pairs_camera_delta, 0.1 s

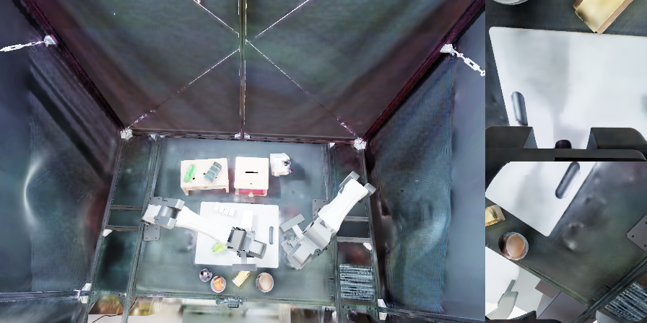R 229 370 1085, -9 47 88, 85 -42 31, 73. L 33 306 1252, 24 28 93, -97 7 23, 14. Camera 1345, 0 -39 -92

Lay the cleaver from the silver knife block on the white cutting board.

R: position x=+0 y=+0 z=+0 rotation rx=+0.1 ry=+0.1 rz=-0.1 grip=-1 | L: position x=-8 y=+11 z=+21 rotation rx=+7.8 ry=-5.8 rz=+10.5 grip=-14
